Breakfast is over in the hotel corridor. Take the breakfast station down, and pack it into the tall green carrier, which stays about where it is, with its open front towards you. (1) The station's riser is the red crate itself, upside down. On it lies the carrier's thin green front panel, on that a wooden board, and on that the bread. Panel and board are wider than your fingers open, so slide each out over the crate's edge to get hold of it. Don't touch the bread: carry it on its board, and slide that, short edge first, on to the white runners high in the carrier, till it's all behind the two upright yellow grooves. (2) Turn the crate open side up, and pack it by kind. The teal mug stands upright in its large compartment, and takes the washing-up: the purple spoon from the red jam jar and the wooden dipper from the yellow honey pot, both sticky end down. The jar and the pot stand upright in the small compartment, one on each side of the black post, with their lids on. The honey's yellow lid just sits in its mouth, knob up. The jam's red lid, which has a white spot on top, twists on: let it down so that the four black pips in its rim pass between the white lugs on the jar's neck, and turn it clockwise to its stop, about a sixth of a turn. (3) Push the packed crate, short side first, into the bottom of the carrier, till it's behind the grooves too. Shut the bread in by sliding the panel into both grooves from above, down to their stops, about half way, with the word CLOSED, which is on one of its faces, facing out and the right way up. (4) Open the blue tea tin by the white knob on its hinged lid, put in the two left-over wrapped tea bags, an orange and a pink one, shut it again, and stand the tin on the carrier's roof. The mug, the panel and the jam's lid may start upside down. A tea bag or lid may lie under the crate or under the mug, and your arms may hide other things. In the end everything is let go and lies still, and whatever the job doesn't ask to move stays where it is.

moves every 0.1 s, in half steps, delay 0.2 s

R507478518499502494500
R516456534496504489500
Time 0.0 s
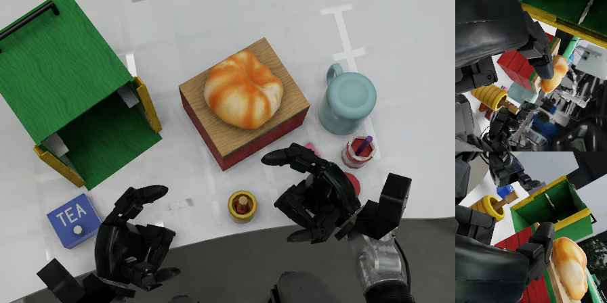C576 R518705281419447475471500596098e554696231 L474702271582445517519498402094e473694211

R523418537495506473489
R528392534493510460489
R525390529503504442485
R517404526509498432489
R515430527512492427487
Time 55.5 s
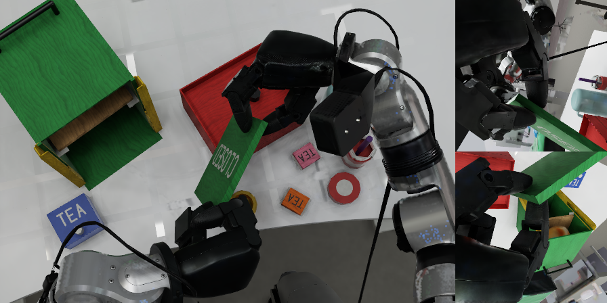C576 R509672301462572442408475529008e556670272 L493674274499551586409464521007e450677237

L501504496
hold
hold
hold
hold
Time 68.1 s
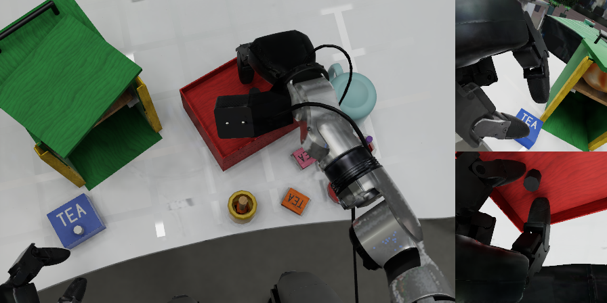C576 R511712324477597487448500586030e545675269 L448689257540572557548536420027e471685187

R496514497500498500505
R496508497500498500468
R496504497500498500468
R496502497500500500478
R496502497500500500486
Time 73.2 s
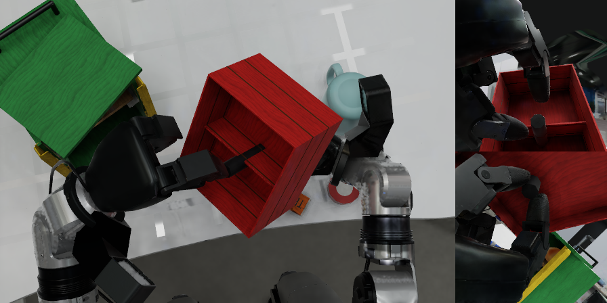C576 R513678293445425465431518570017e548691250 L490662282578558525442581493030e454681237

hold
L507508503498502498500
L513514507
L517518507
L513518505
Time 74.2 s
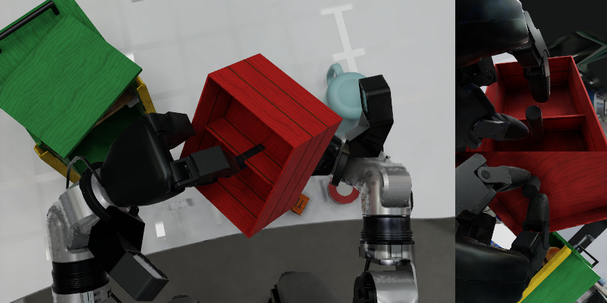C576 R513679293444425465431519570017e548691250 L494665284579557523443582492030e458683238

L506508501498500500467
L502504498500500500467
L500502498500500500478
L500502498500500500486
L500502498500500500486
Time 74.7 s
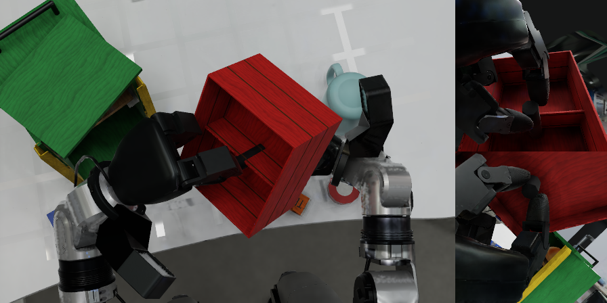C576 R513679293444425465431519570017e548691250 L496666284579557523443582492017e459683239

L500502498500500500486
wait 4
R502498500502500500524
R500498500502500500524
R500498500502500500520
R500500502500500500513
R500500502500500500509
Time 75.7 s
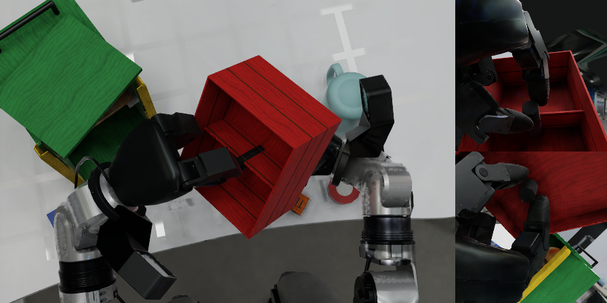C576 R513679293445425464431518570024e548691250 L495667284578558523442581492017e459683238

R500500500500500500508
R500502500500500498507
R500500500500500498506
R500502500500500498505
R505510505500500500505
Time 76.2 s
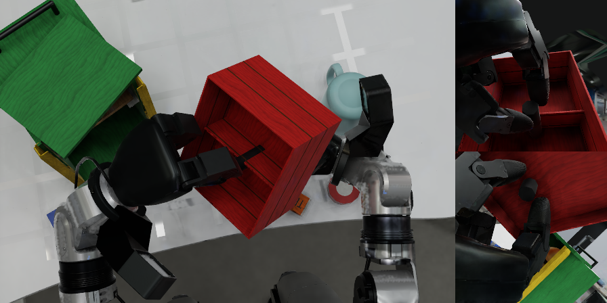C576 R513678293445425464431518570030e548691251 L495667284578557523443582492017e459683238

R511518508500500500505
R514522511498500498505
R511520508498500498505
R509516508500500498505
R507516505500500500505
R509516508500500498505
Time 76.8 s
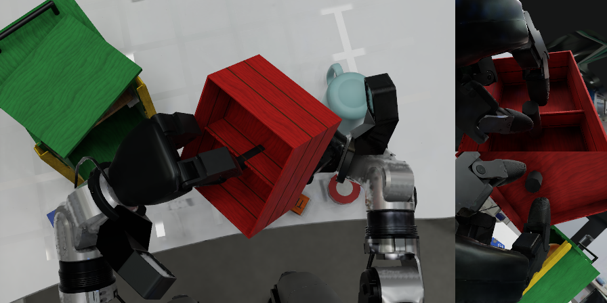C576 R515681294445424465431518570030e550691252 L496666284579557523443582492017e459683238

R509516508500500498505
R507512505500500498505
R504508503500500498505
R500504500500500498505
R500504500498500498505
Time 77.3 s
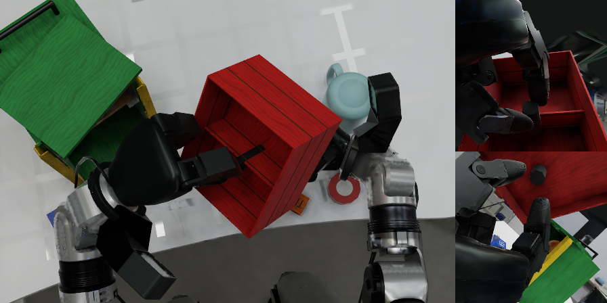C576 R517684295445424464430517570030e551690253 L496666284579557523443582492017e459683238

R500502500498500498505
R500502500498500498505
R510494500507506485505 L496488499486498508490
R520484502515514474505 L490474498475494514490
R547482499526522458505 L478486496456494526490
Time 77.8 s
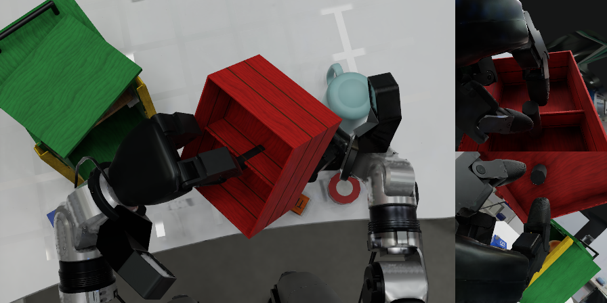C576 R517684295444425464431518570030e552690253 L495666284578558523443581492017e458683238

R567484499532526449505 L469506492445496534490
R584492498536530442505 L457540490439488541490
R584496496536530442505 L452560487443480542490
R583502493536532442505 L450574486450464539490
R581506491538532442505 L447580488458452539490
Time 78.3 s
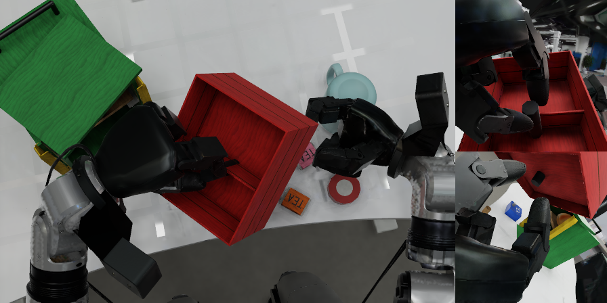C576 R529682295418457463450524583030e561690249 L489667283561579504427558464017e450678236

R577508490539532442505 L451580493467438534490
R575508490540532440505 L452576497474432532490
R570510487540534440505 L455570500479426525490
R566512484540534440505 L455566500482424521490e505516452
R558512483540534438505 L459568500484422517490e514520458
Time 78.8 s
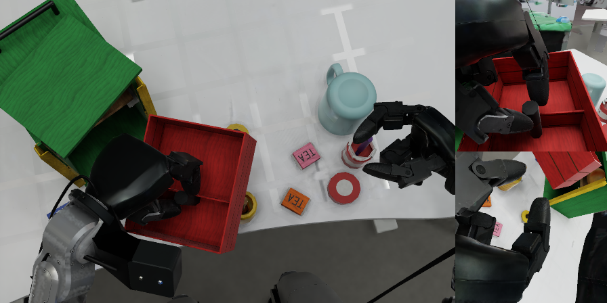C576 R544684291403505476477516596030e572689240 L482683279541591495438524426017e447680225

R556512482541534436505 L459570500487422516490
R551514479543534437505 L463576501488422512490
R549514477542534439505 L462580499490422512490
R548514473540534438505 L468574498492436511490
R548514471541534436505 L472570499492448511490
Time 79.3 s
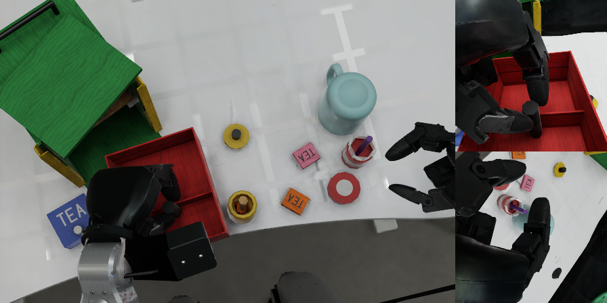C576 R553689286413549503500494600030e575689225 L478699279535593502484508402017e452685217

R548512474533528445505 L478544500496470509490
R547508478527522454505 L484522497498486510490
R535502488515512472505 L486506497500494508490
R524502492507508485505 L488502498501496506490
R517500497501506492505 L488502498501496506490
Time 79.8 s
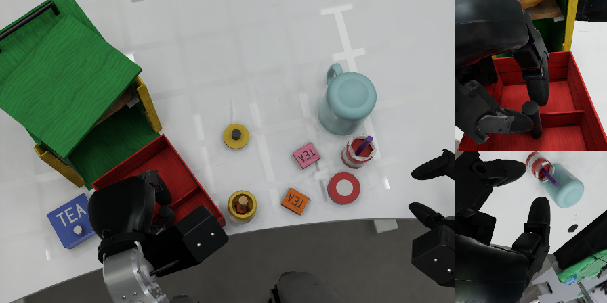C576 R561692280438572532511468594030e570687209 L476709279532594506510503401017e458690216

R517504497499506494505 L488500498501496506490
R517504495499506494505 L490500498
R515504495499506496505 L494500499
R513504496499504496505
R508502500498504498505
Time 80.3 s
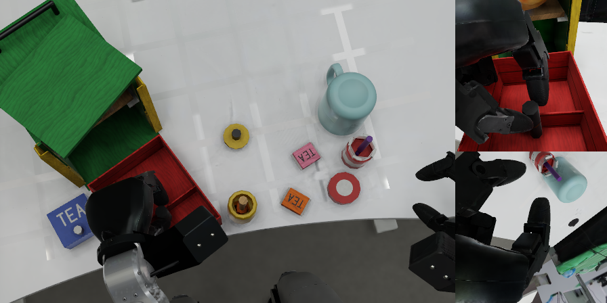C576 R562691280441573535511465593030e570687208 L474709279530595507511504401017e458690215

R504502499498502500505
R502502498500502500505
R500500498500500500505
R500500500500500500505
R500500500500500500505
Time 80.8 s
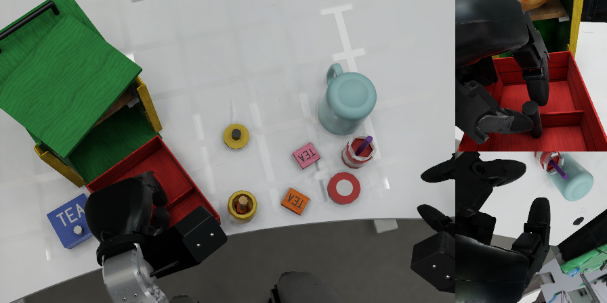C576 R563692280443574535513465593030e570686207 L474709279529595507512504401017e458690215

R500500500500498500505
R500500500500498500505 L502506502
R498500500500498500505 L502512502
R498500500500500500505 L499518504498500500490
R498500500500500500505 L500514502
R498500500500500500505 L502514500
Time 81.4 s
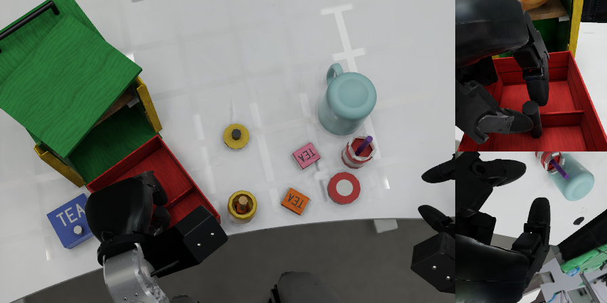C576 R564692279443574535512465593030e570686207 L474710279529595508512504401017e459690215

R498500500500500502505 L502514500
R498500500500500502505 L502514500
R498500500500500500505 L502510500498500500523
R500500500500500500505 L502506500498500500523
R500500500500500500505 L502504500498500500520
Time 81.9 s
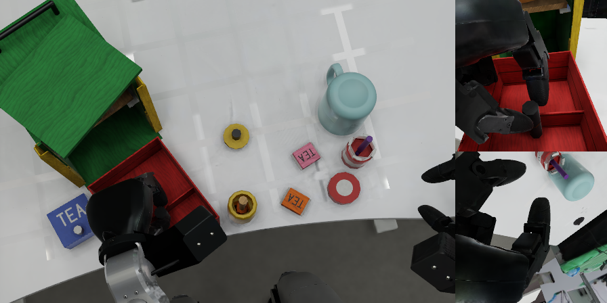C576 R564692279443574535512465593030e570686207 L474713279529596507512503401017e459690215

R500500500500500500505 L502504500500502500513
R500500500500500500505 L502504500500502500509
R500500500500500500505 L502502498500502500507
R500500500500500500505 L502504498498500498506
R500500500500500500505 L502502498498500498506
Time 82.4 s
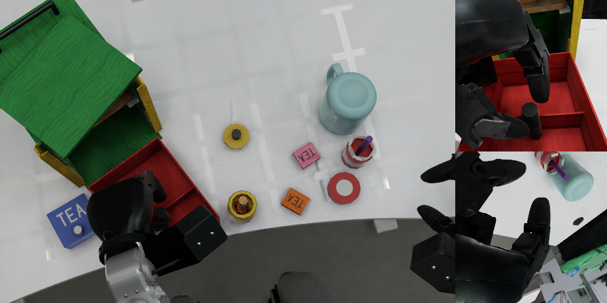C576 R563692279443574535512465593030e570686207 L474713280528596507512504401029e459690215

R500500500500500500505 L502502498498500498505
R500500500500500500505 L500500498500500500505
R500500500500500500505 L500500500500500500505
R500500500500500500505 L500500500500500500505
R500500500500500500505 L500500500500500500505
R500500500500500500505 L500500500500500500505
R487502524500492490506 L494476499500500500505
R475504544502482480506 L487452495
R461502568501468462520 L470424486511492496500
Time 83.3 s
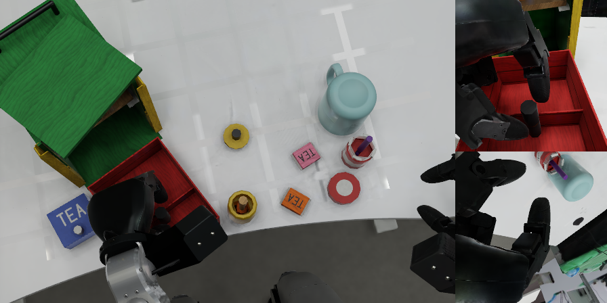C576 R563692280443574535511465593030e571686209 L474713279529595506512503401030e459690214

R455502575499462451520 L457408478522484490500
R455500577501458443536 L437416455539472479500
R458506571501458443531 L424428441548466471500
R461516568501456441540 L413436431554462472500
R461522566501456441532 L411434434558464474500
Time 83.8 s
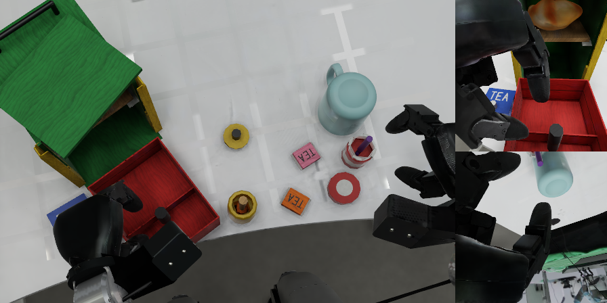C576 R554689296459588525475463590049e578686229 L466700272536591520523512404030e457687206

R465536565501456441531 L423440445546474482500
R469544565501456441522 L436446453537482489500
R476562563503456443516 L460466474520490494500
R482574562503456443511 L480484486509496498500
R495578548503466454508 L494496497
